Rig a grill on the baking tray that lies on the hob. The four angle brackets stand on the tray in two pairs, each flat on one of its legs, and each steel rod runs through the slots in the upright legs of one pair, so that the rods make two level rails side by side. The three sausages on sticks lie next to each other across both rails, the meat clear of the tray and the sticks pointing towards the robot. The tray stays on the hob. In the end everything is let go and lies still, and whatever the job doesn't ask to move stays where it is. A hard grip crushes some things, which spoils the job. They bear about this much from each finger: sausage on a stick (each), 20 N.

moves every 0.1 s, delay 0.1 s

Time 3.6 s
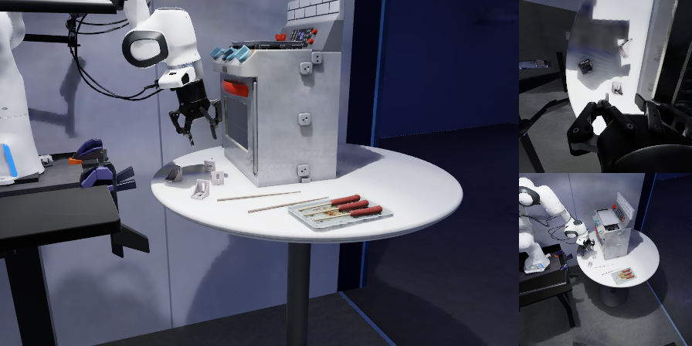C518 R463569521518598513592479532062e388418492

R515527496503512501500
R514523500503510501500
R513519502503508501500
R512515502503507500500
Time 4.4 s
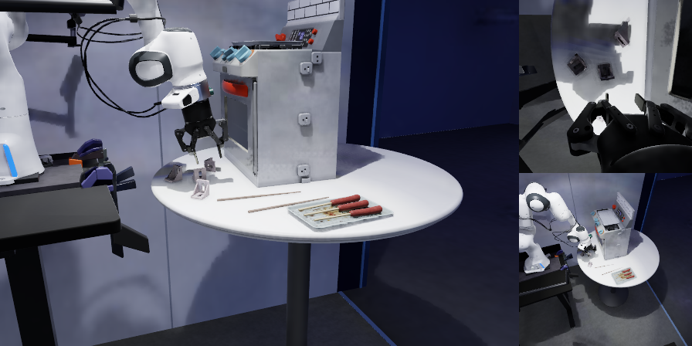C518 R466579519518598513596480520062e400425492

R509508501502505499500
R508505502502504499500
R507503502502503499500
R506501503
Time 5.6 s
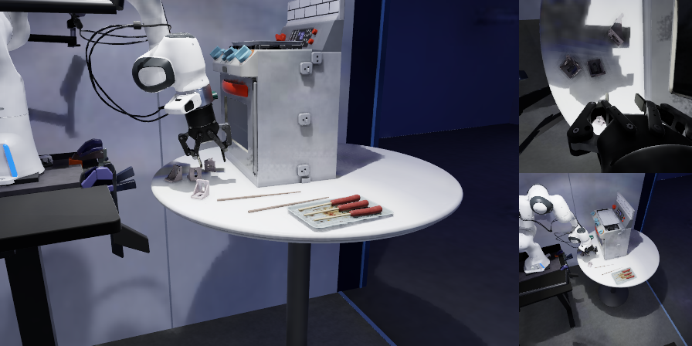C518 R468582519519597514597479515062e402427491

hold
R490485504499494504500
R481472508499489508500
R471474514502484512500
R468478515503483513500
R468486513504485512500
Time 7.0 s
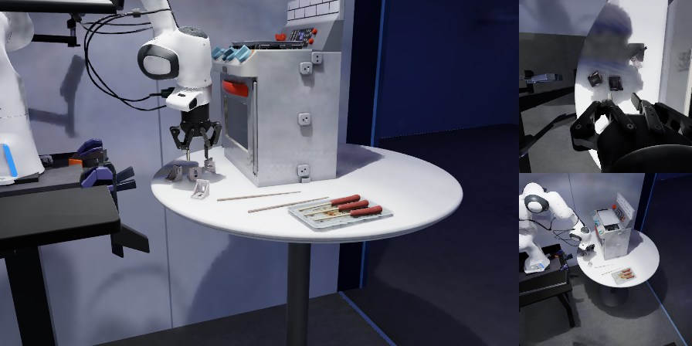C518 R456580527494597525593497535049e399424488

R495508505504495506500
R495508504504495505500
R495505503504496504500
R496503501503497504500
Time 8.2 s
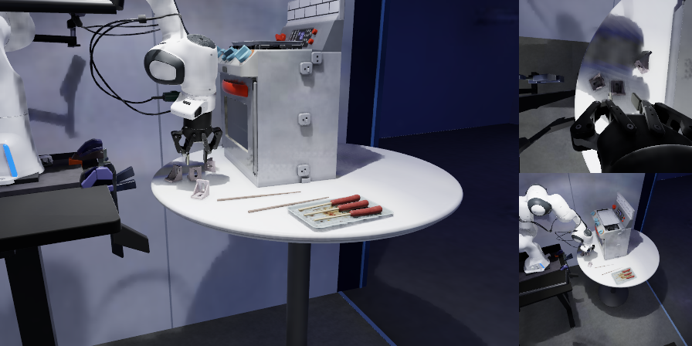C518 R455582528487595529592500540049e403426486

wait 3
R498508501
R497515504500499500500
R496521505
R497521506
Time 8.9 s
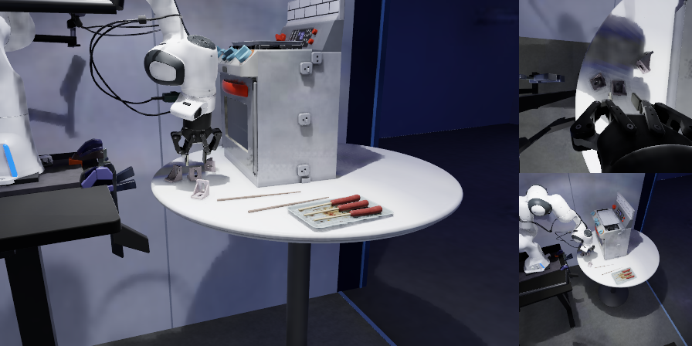C518 R453584528486595529592501540049e404427486

R500521506
R503519507
R503517507499500497500
R504514507499500497500
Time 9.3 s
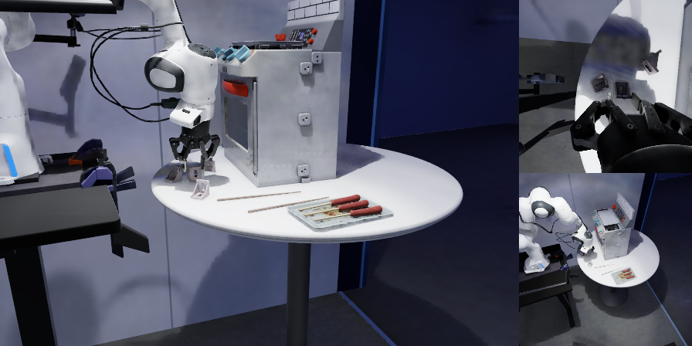C518 R452588529485594529591502541049e407430486

R503513507499500497500
R503513506499500497500
R503512506499500497500
R503512506499500497500
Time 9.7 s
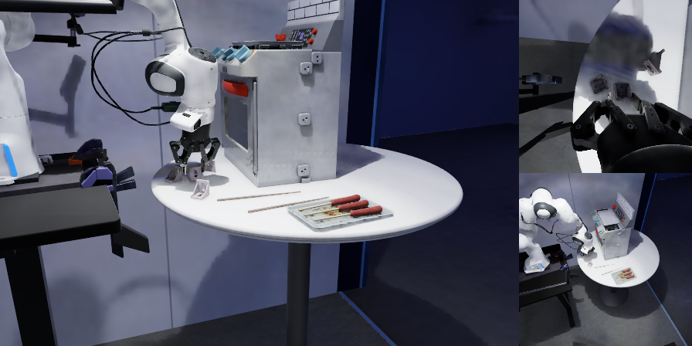C518 R452590530485594529591502541049e409432487

R503512506499501497500
R503510505499501497500
R503508505499501497500
R503507504499500497500
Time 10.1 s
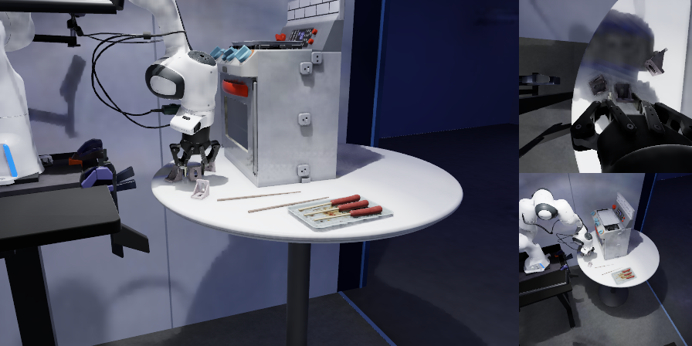C518 R452592530485594529591502541049e410433487

R504505504499500497500
R504505504499500497493
R503505504499500497493
R502505504499500498495
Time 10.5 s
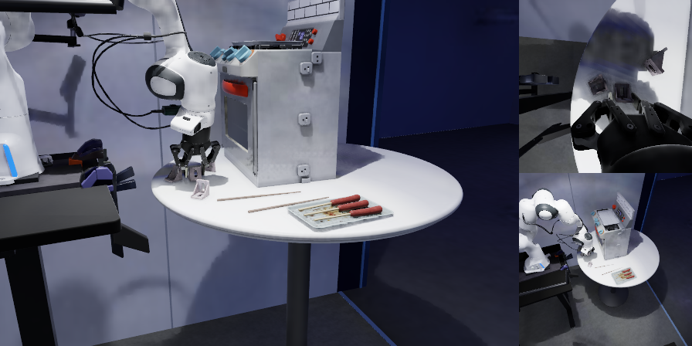C518 R453592530486595529591501541042e411433487

R501504503
R501502502
hold
hold
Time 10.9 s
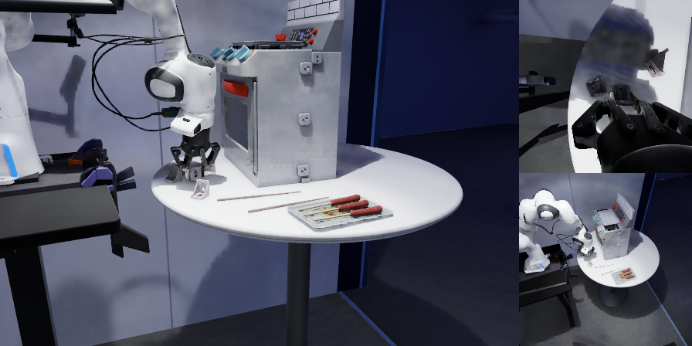C518 R453593531487595528591500541042e411434488

hold
hold
hold
R499499499500501500483
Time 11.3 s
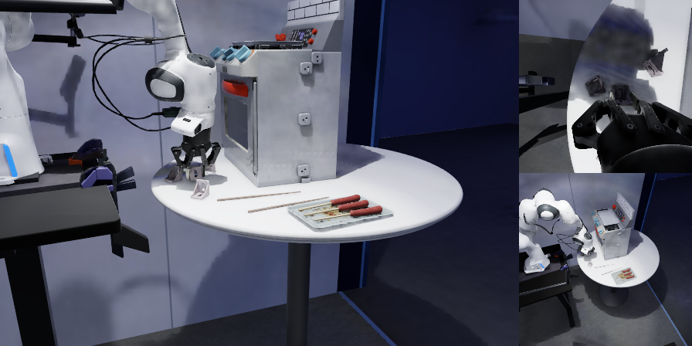C518 R453593531487595529591500541042e411434488

R499499499500501500483
R499499499500501500487
R499499499499500500489
R499499499499500500489
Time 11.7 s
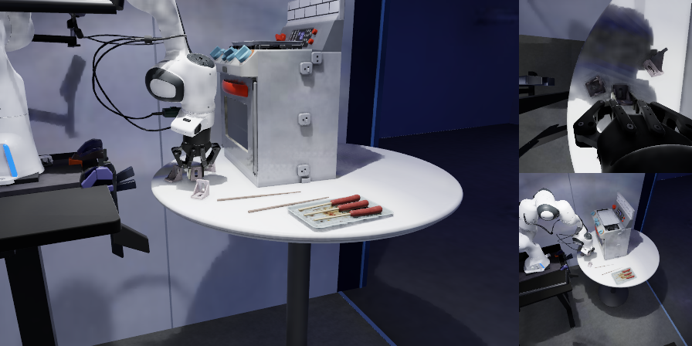C518 R453593531487595529591500540036e411434488

R499499499499500500489
hold
hold
hold
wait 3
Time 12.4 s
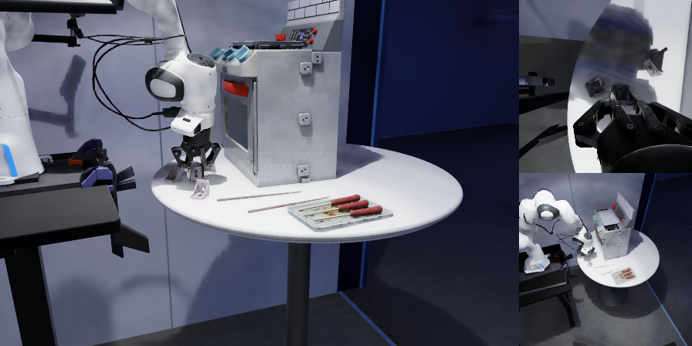C518 R453593531487595528592500540036e411434488

hold
hold
hold
hold
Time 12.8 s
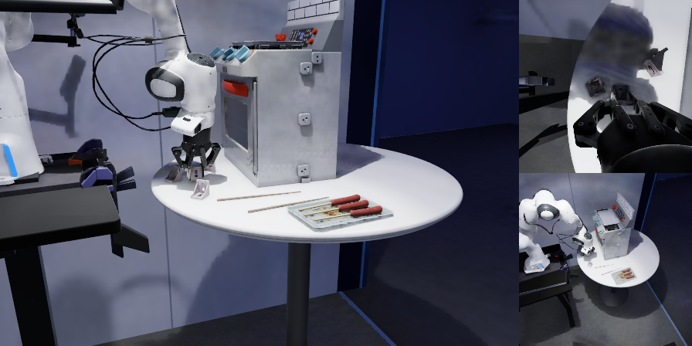C518 R453593531487595528591500541036e411434488

hold
hold
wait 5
R500481500
R500463500499500500490
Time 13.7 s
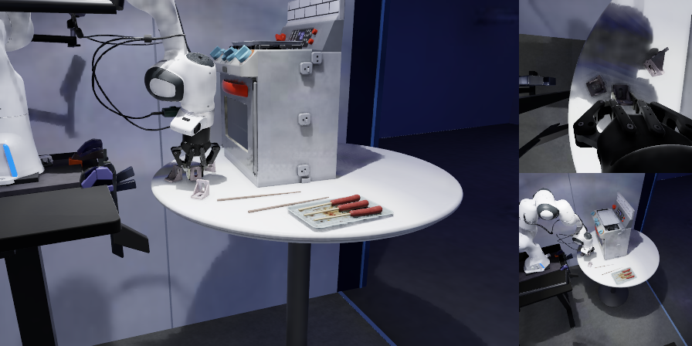C518 R453593531488595528591500541036e409432488

R498441501497500501490
R494424502496499502490
R490413502495499503490
R486410502495499503490
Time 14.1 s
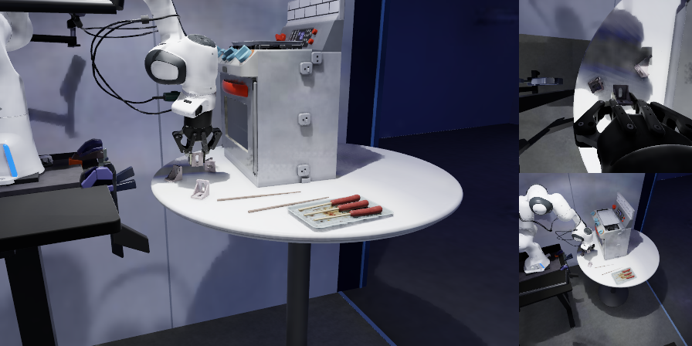C518 R454577532487596525591501541036e397424489

R484410502495500502490
R483413502495500502490
R484415504496500502490
R485417506497500502490
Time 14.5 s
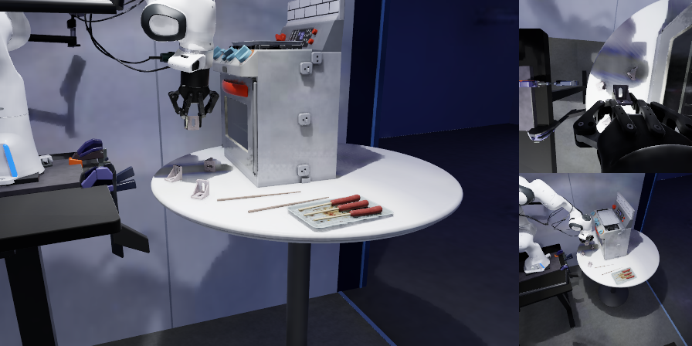C518 R452551534487597520591504541036e375413489

R489418509497500502490
R493418513
R500418519
R505419524500500502490
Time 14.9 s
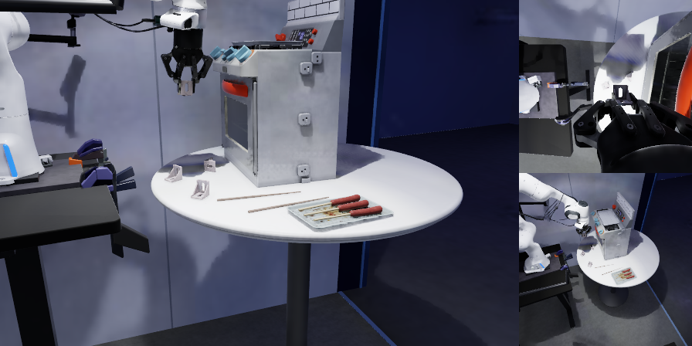C518 R449527536487598517592505540036e358410487

R514423530
R521426534500501502490
R531434540
R539440545502500503490
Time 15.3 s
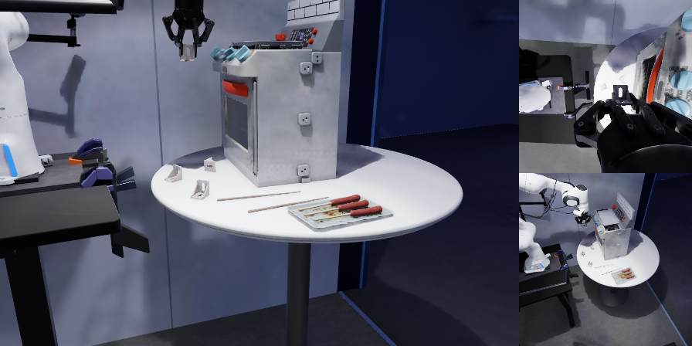C518 R451507542489598517592504538036e353410487

R543455545502500504490
R546469543503500505490
R547479540502499505490
R538488533502499505490
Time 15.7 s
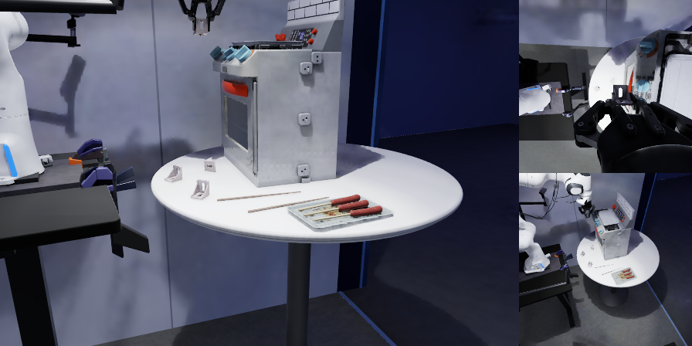C518 R462491553492598518593501536036e360410488

R539490533502499505490
R540490534503499505490
R544489536503499504490
R538491532503499504490
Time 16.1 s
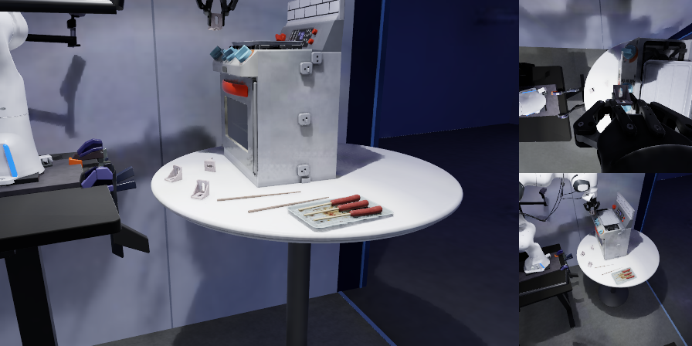C518 R471487560492598520594501534036e372412490

R540495532503499504490
R542497533504499504490
R547497535504499504490
R540499530504499504490
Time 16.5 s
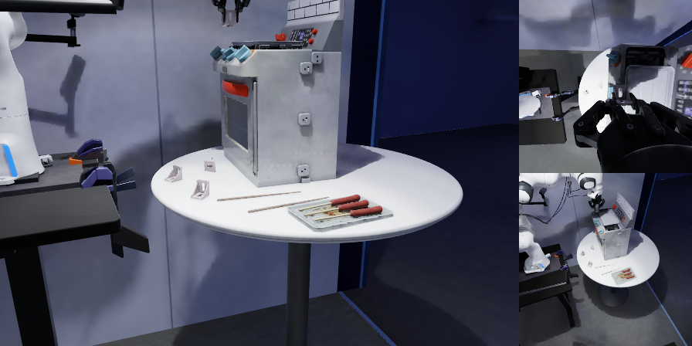C518 R480486566493597521594500533036e381415493

R542502531504499504490
R545505531504499503490
R549506533505499503490
R540506528504499503490
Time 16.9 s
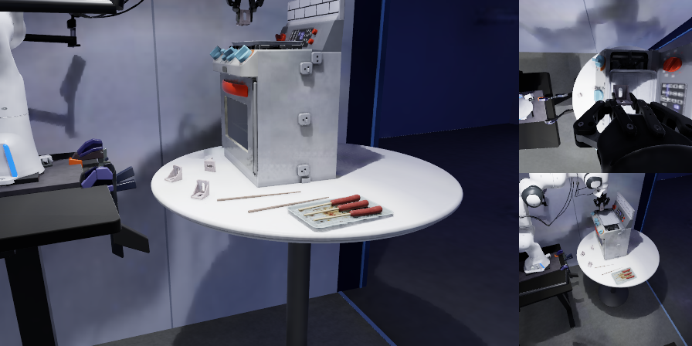C518 R491485574494597524595498532036e393422496

R541511526505500503490
R540513524505500503490
R536513522505500503490
R529518518504499503490
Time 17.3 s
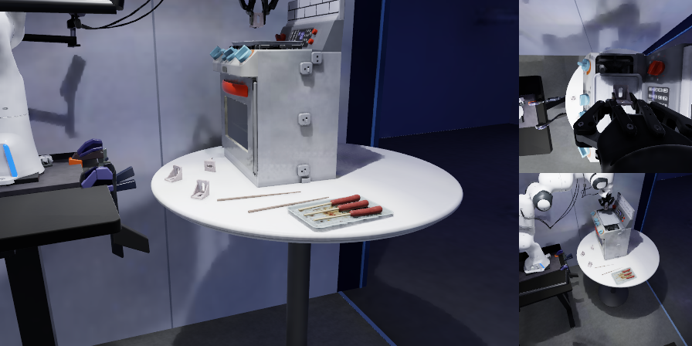C518 R501487579494596527595497531036e401428499

R523521514503499503490
R517520510503499503490
R513519508502499502490
R511516506
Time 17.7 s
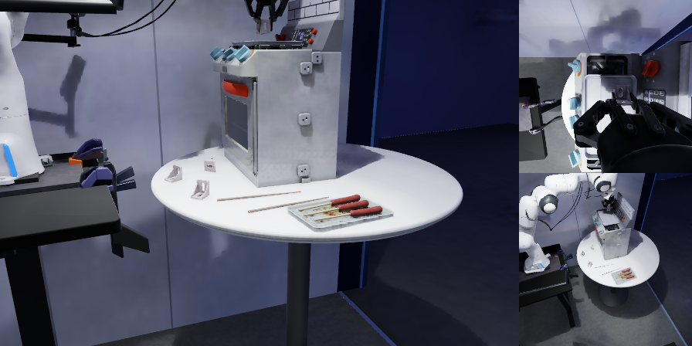C518 R504492582492596528595499531036e406432501

R510515506
R510515506
R510516506
R510515505
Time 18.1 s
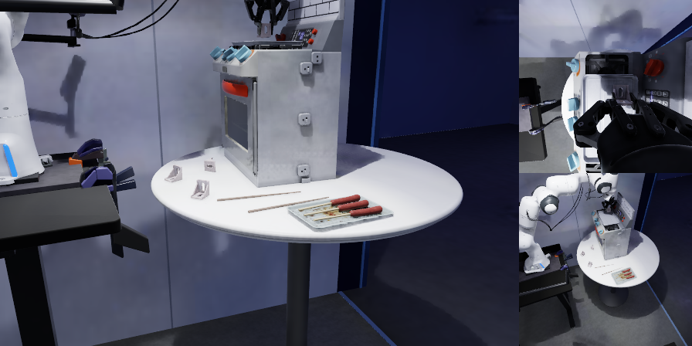C518 R504494582492596528595499531036e407433501

R509515505
R508515504
R507514504
R507512504
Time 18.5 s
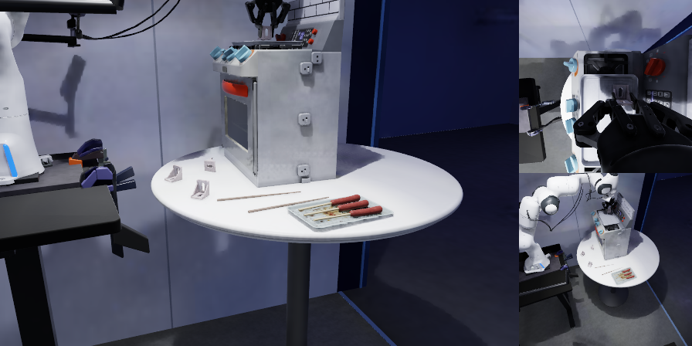C518 R505496582492596528595499531036e407434502

R507510503
R507509503
R507509503
R507509503
R506508503
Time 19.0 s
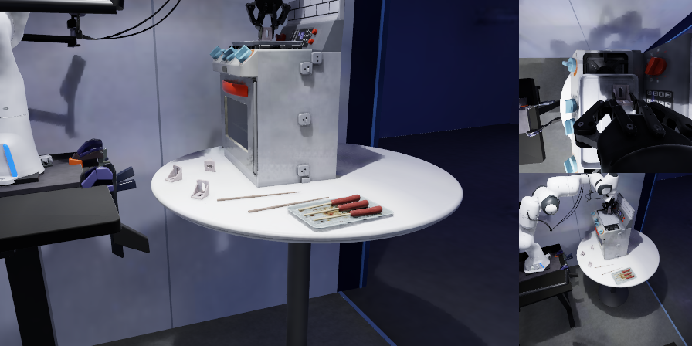C518 R505497582492596528595499530036e408434502

R505506503
R503502503
R502498503
R501498503502500501514
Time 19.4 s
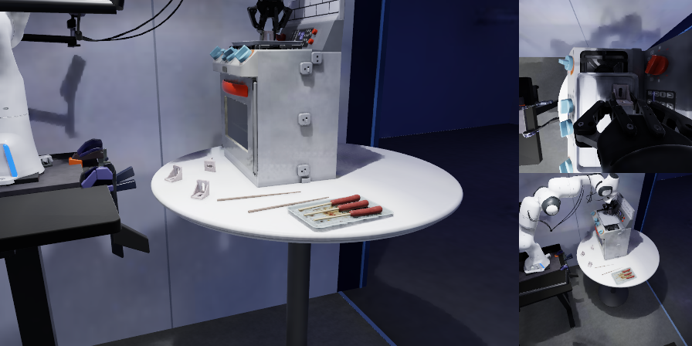C518 R506499582492596528595498532036e409435502

R501498503502500501512
R501498502501500501512
R501498501
hold
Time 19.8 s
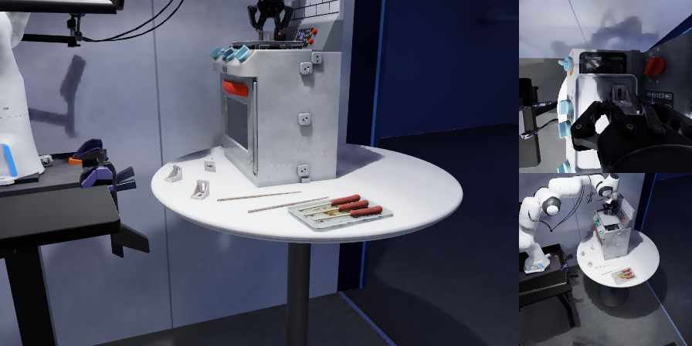C518 R507499583492595530595498531048e409436502

R498499500
R497500499
R497500499
R497500498
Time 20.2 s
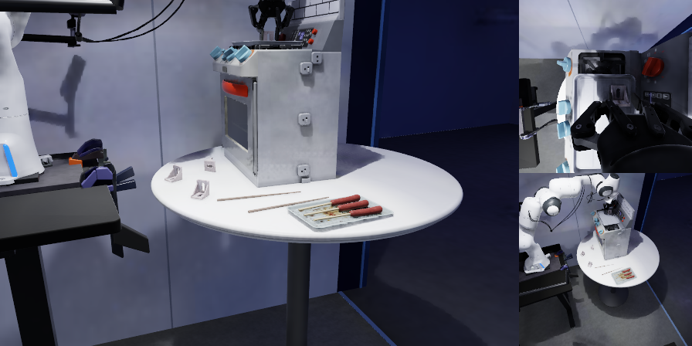C518 R507499583492595530595498532048e409436502

R497500498
R498500499
hold
hold
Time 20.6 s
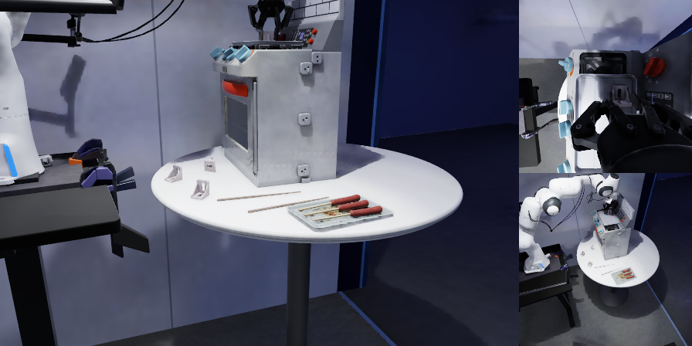C518 R506499583491595530595499532048e409436502

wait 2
R501482497
R501465494
R489461489498499498500
R477464486496497497500
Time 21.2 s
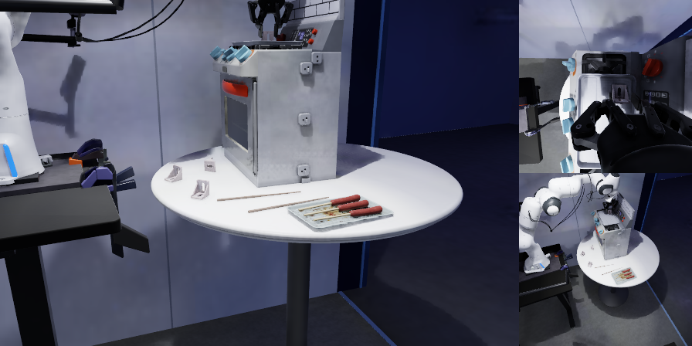C518 R506494582491595530595499533048e409435502

R466472484494496496500
R456483480492495495500
R449492476491494494500
R445498473490493494500
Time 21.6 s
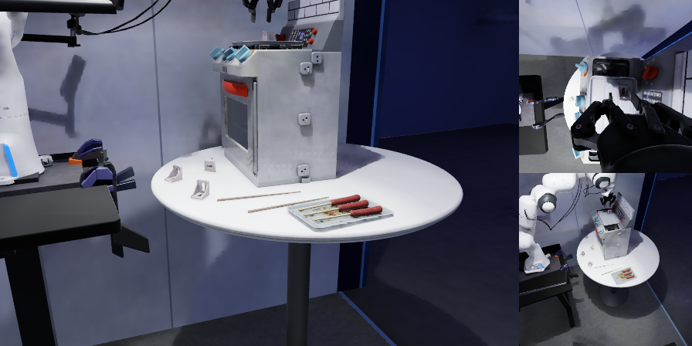C518 R499485581492596527593498536048e403430501

R458502475491495494500
R459506474491495493512
R458510474492495492512
R454513474492494491508
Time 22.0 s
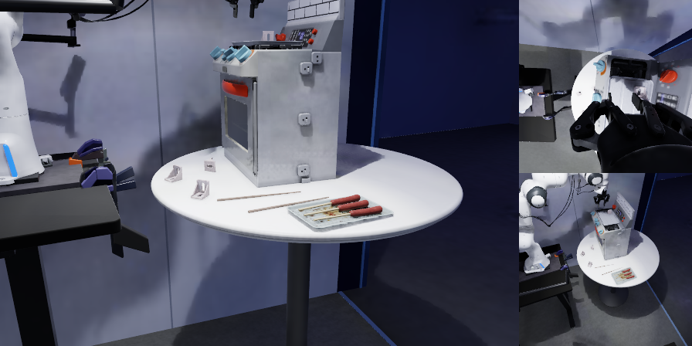C518 R487483577492598520591499541055e392421498

R462511477493495492500
R460513476493494492500
R459516476493494492500
R455520475492493491500
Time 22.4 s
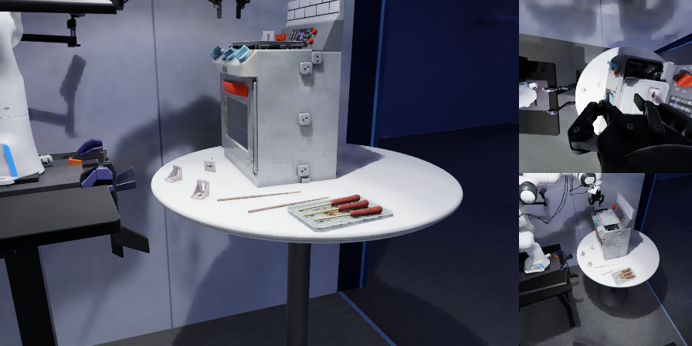C518 R475484572494599514589499546059e380415495

R464518478493494492500
R463522478493494492500
R463526478494493491500
R460532477493492491500
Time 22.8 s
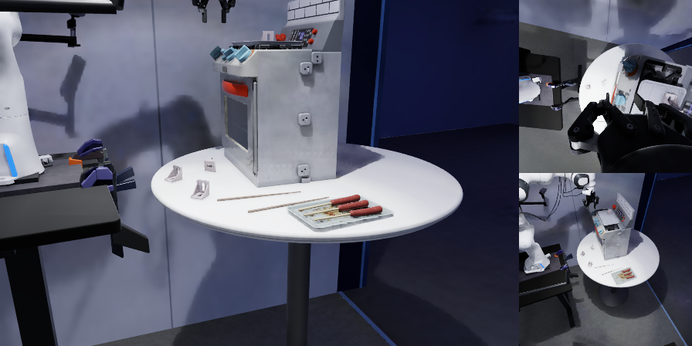C518 R465487569496599509586499550059e371413493

R468527480494494492500
R469531480494493492500
R471536480494493492500
R470543480494492491500
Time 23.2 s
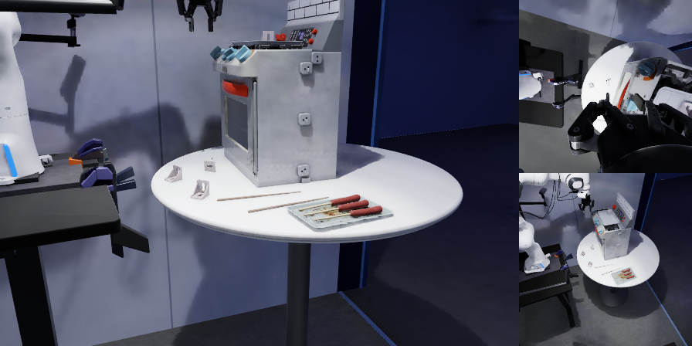C518 R455495566499600505583498556059e362411491

R477536482495493492500
R480539483495493492500
R483541484494492492500
R484548484494491492500
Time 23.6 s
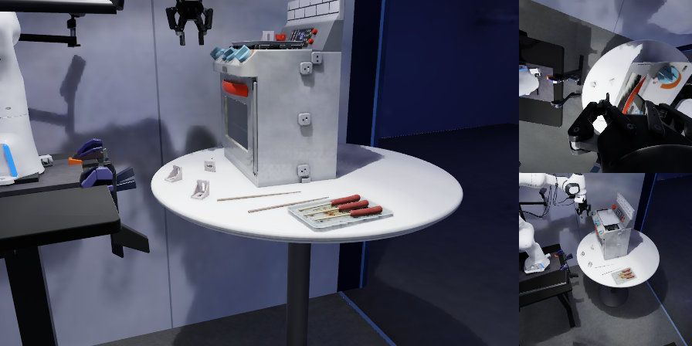C518 R449505564502600501580498560059e358410490

R487540486495492493500
R490542488495492493500
R494544489495491493500
R495551490495490493500
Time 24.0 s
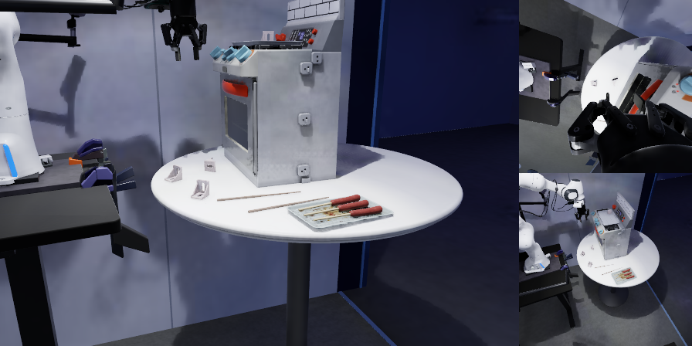C518 R446516562506600497576498565059e358410490

R496544492496492494500
R498546494496492495500
R501548495496492495500
R502553496496492494500
